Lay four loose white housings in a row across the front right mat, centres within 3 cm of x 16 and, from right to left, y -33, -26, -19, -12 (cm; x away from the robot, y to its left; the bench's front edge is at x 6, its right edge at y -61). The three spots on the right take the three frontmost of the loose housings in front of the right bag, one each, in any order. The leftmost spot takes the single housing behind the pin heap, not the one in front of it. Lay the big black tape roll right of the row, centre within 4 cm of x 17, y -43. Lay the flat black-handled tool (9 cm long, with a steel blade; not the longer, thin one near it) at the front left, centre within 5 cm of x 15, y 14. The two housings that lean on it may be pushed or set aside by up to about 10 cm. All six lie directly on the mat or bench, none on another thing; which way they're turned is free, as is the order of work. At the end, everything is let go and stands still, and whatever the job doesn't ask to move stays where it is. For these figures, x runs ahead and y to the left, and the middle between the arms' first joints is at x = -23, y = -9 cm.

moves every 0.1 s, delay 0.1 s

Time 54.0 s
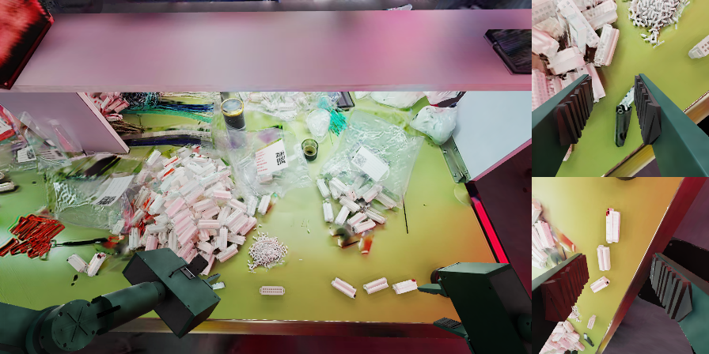C560 R577635257489597520530523408055e607592183 L467647274527590534578500437035e405523259

L517496526503494498500
L519495529503493497500
L511497516502497498500
L510499517502497499500
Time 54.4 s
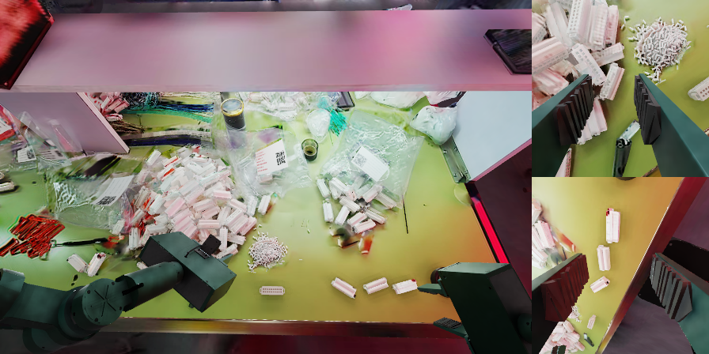C560 R577635257489597520530523408055e607592183 L473645285527587540583500444035e410523259

L516499525502494498500
L519498529503494497500
L512498518502497498500
L511500516502496498500
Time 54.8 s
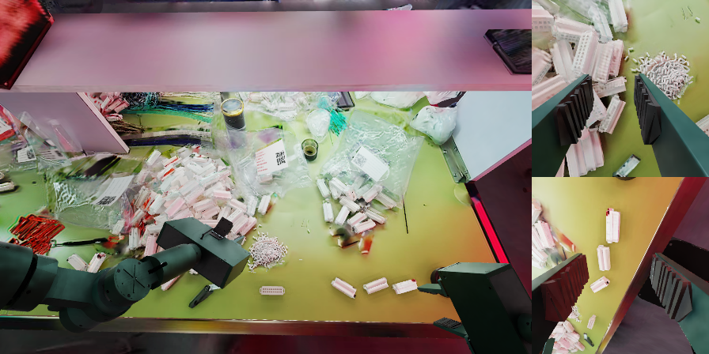C560 R577635256489597520530523408055e607592183 L479645295527585545586499450035e416525258

L516501525503494498500
L518501529503494497500
L512500516502497498500
L512502516502497499500
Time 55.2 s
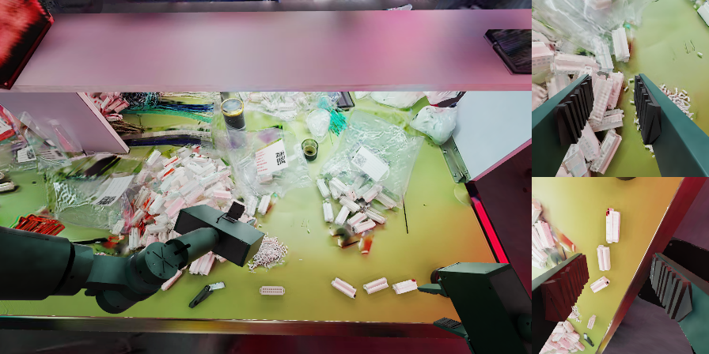C560 R577635256489597520530523408055e607592183 L485645304526582551590498456035e422529257

L516504525502494498500
L517505524502494497500
L512503515502497498500
L508506511501498499500
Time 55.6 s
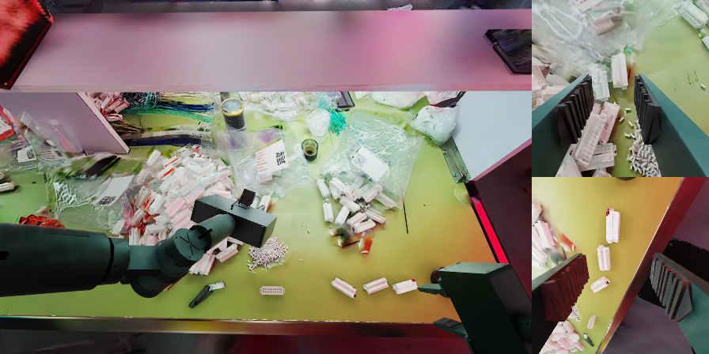C560 R577635256489597520530523408055e607592183 L491646313525580555593496463035e429533255

L508508512501497499500
L508508510
L506507507501499499500
L505505506
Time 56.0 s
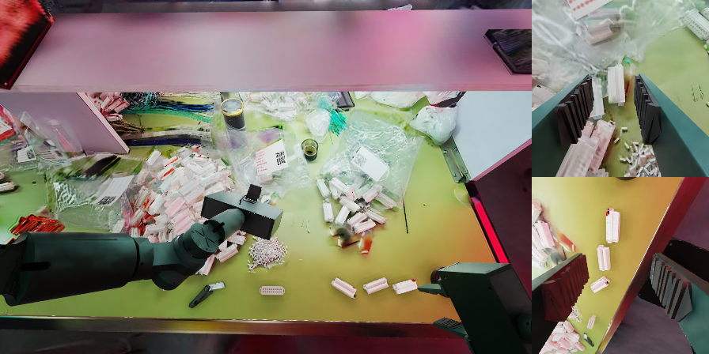C560 R577635256489597520530523408055e607592183 L494649318524579556594496466035e433537253

L503505505500499499500
L504503504500498499500
L502503503
L503503502
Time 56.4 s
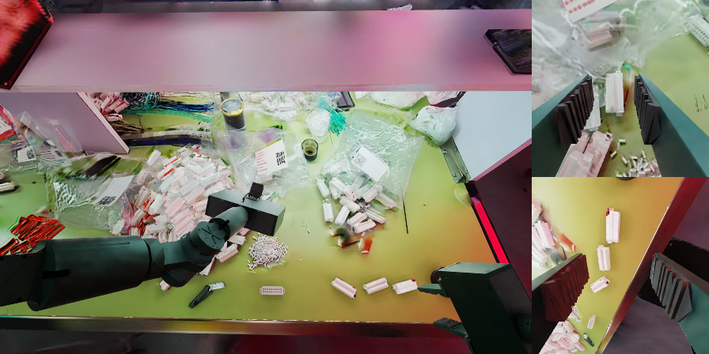C560 R577635256489597520530523408055e607592183 L496651320524578557594495468035e436540251

L503503503501500500500
L503503503
L502502502500499499500
hold
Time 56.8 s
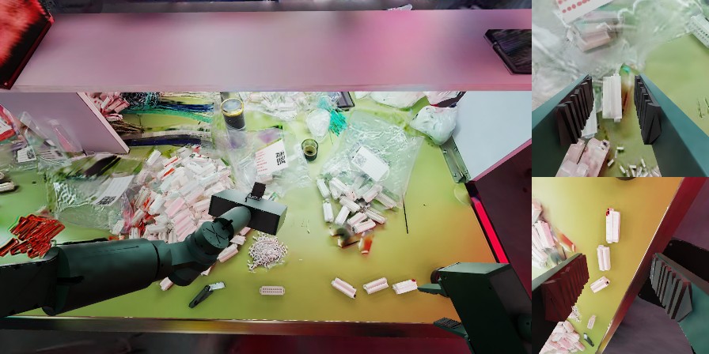C560 R577635256489597520530523408055e607592183 L497652321524578558595495468035e438542249

hold
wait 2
L499504499500502500500
L497508498500503500500
L499510498
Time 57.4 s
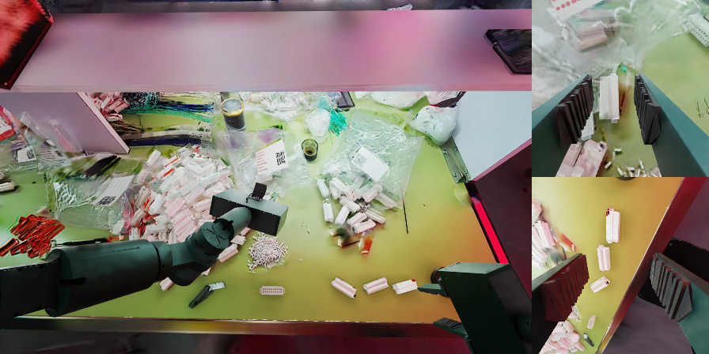C560 R577635256489597520530523408055e607592183 L497654320526578558594494466035e437544248

L500510500
L500509500
L500507499
L501505499
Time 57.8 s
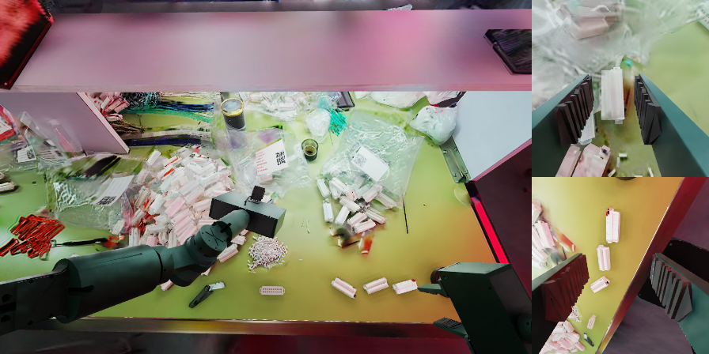C560 R577635256489597520530523408055e607592183 L496657321526578558594494466035e438547247

L502504499
L502503499
L502503499
L503504499
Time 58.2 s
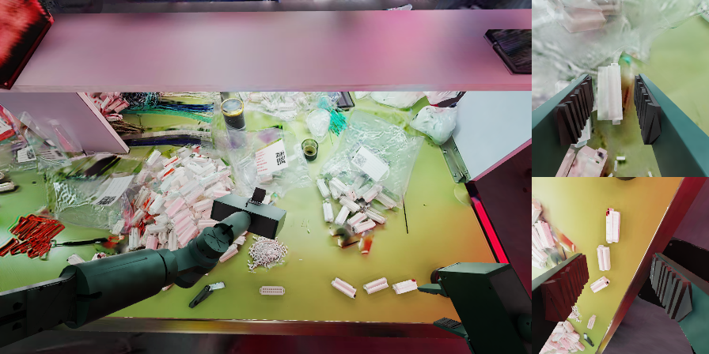C560 R577635256489597520530523408055e607592183 L497658321526578558594494466035e439549245

L502503499
L501502499
hold
hold
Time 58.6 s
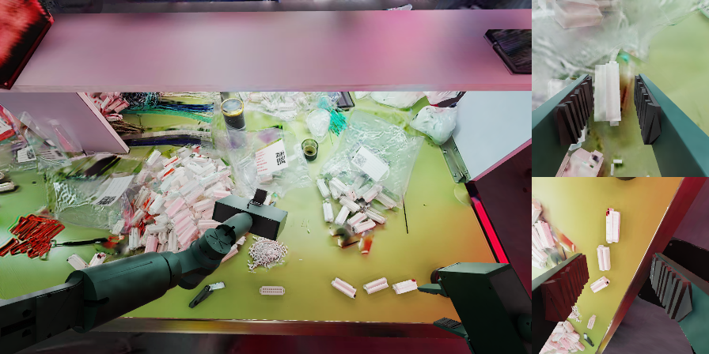C560 R577635256489597520530523408055e607592183 L498659320526578558594494466035e440550244

hold
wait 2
L500501500500500500465
L500501500500500500465
L500500500500500500475
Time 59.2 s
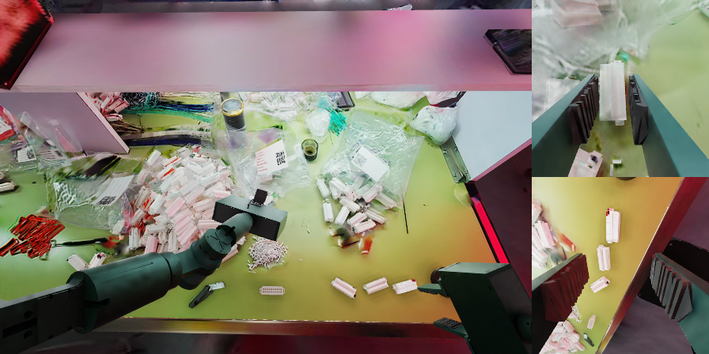C560 R577635256489597520530523408055e607592183 L498660320526578558594494466020e440551244

L500500500500500500481
L499500500500500500481
L500500500500500500481
L499482501
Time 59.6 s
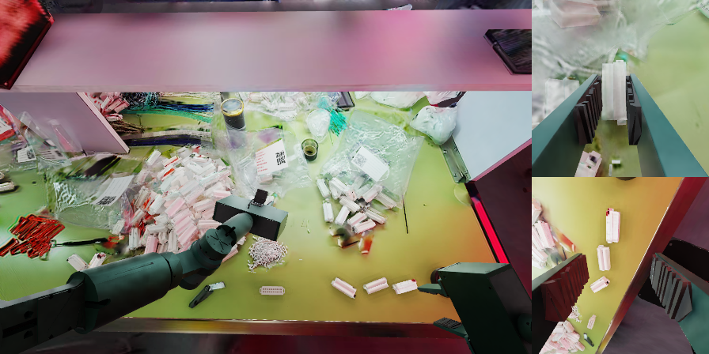C560 R577635256489597520530523408055e607592183 L498659320526577558594494466020e440549245

L498464501
L499473503
L498492503
hold
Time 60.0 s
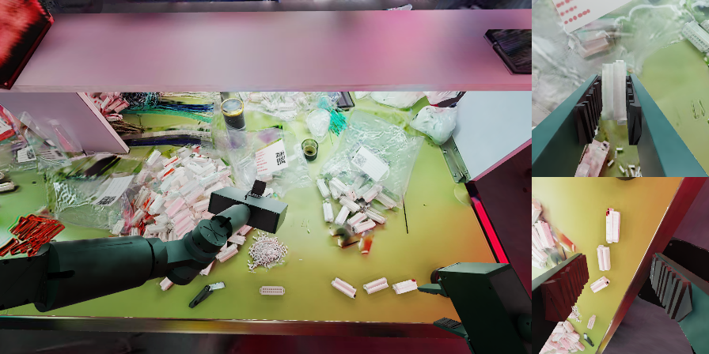C560 R577635256489597520530523408055e607592183 L497650321525577558594494466020e435542250

hold
hold
L503501497500501500490e501501499
L511504489500503500490e501505497
L522507478499506500490e502511494
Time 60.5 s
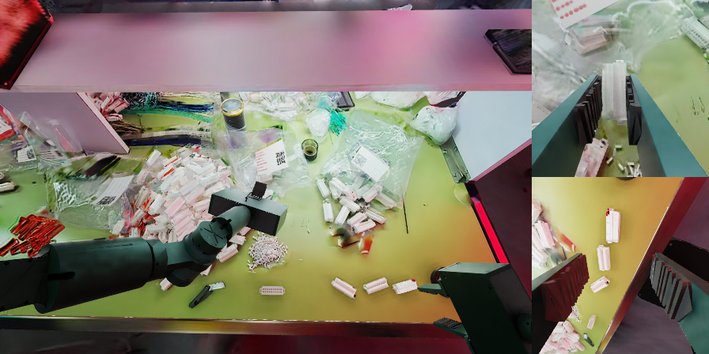C560 R577635256489597520530523408055e607592183 L498651320526577558594495465020e435543250

L532509467498508499490e502516491
L539510458498510498490e502520488
L544509452499511498490e502524485
L546505450499511498490e502527482
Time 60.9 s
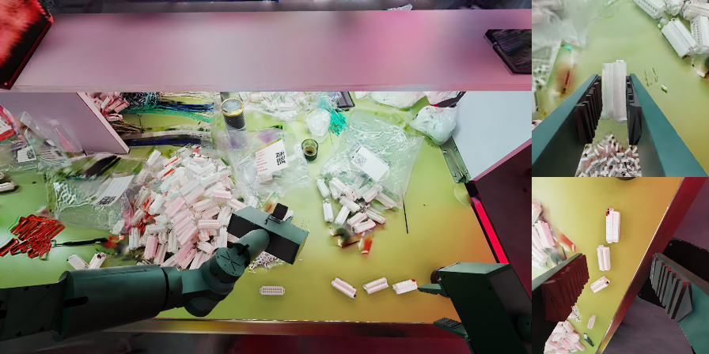C560 R577635256489597520530523408055e607592183 L513654305535578552588492453020e436550246

L547501448499511497490e501529479
L544497450500510496490e500530476
L539493454501508496490e500531474
L532490460501506496490e499531471
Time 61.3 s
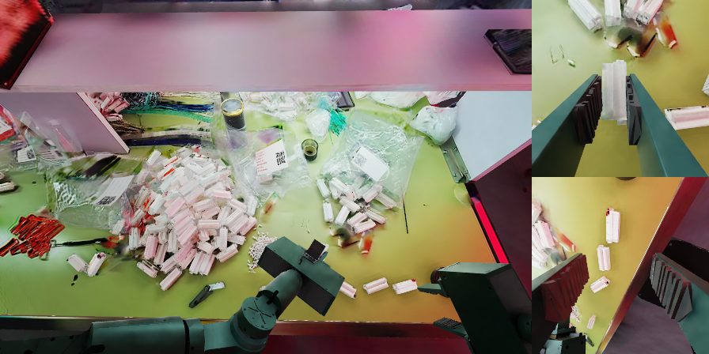C560 R577635256489597520530523408055e607592183 L534653281547576545578489438020e436564234

L524490467501505497490e498530469
L515491475501503498490e498529467
L506493481501500499490e497527466
L496497488501498501490e497524466
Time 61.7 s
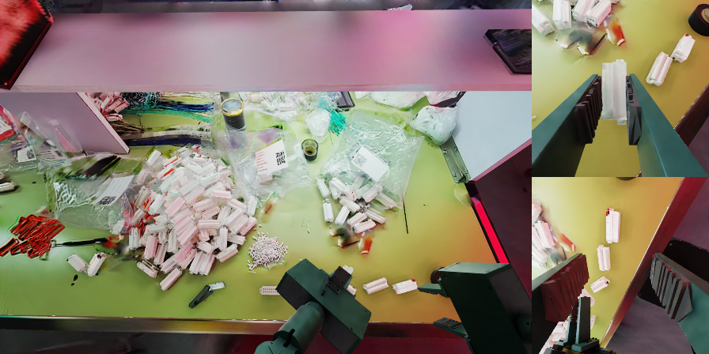C560 R577635256489597520530523408055e607592183 L541649270552573545574488434020e435576221

L489501492500498502490e497522466
L483505494500497503490e496519468
L479509495499496503490e496516470
L478510496499497504490e497513474
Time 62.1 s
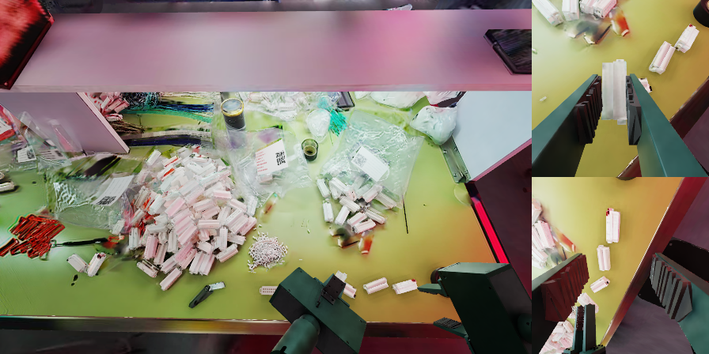C560 R577635256489597520530523408055e607592183 L535650267547575547577492436020e434584208

L480510497499497504490e498510478
L484509498498498503490e499507484
L490505499e499504491
L497502499e499501497
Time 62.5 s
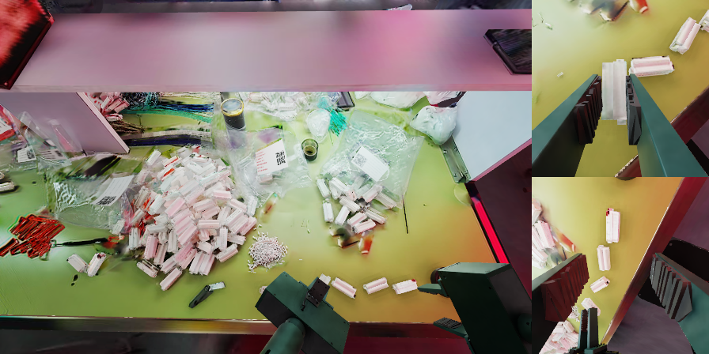C560 R577635256489597520530523408055e607592183 L528653267542578547579494438020e433587201

hold
hold
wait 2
L500506501
L500513500
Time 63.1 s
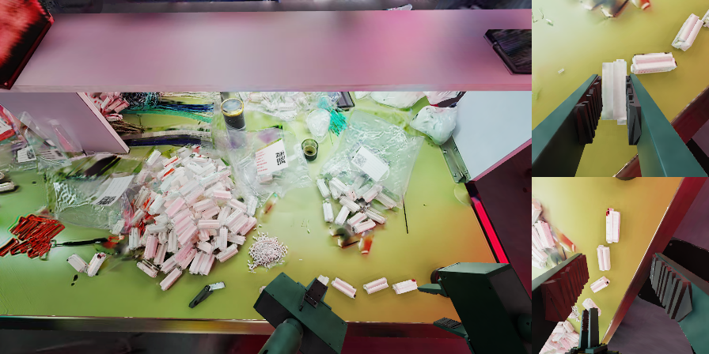C560 R577635256489597520530523408055e607592183 L528654267543578547578494438020e433587200

L500511499
L501507500
L501505500
L500504500e497498507
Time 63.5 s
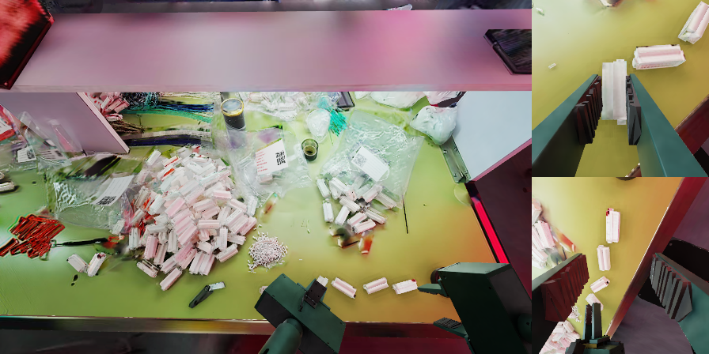C560 R577635256489597520530523408055e607592183 L528658266542578547579494438020e434587200

L500502500500499500515e497498508
L499500501501500500515
L500500500500500500510
hold
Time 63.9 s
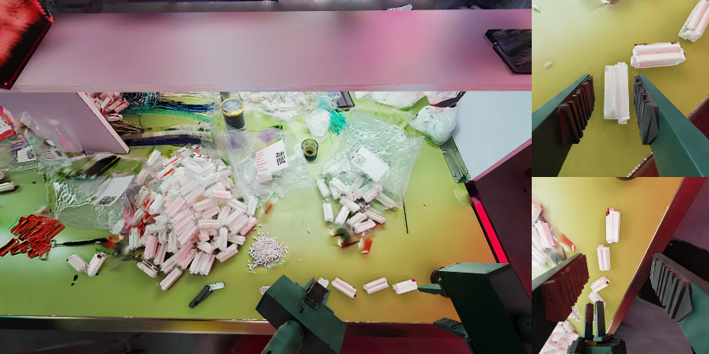C560 R577635256489597520530523408055e607592183 L528659266542578547579494439033e434587202

hold
hold
L499492500
L499483501
L500483501500500500521
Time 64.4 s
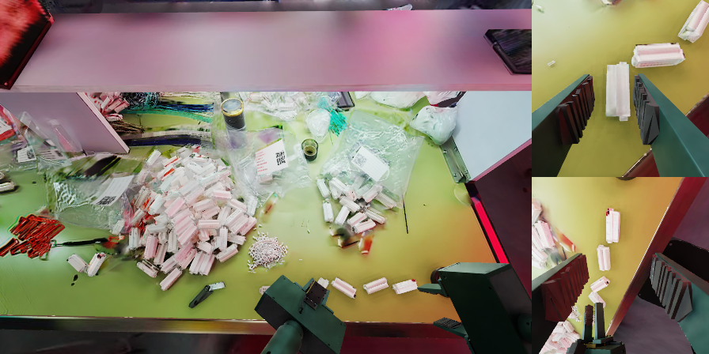C560 R577635256489597520530523408055e607592183 L528657266542578547579494439033e433587202

L499487501500500500521
L499493500500500500513
Le497499505
Le498499505
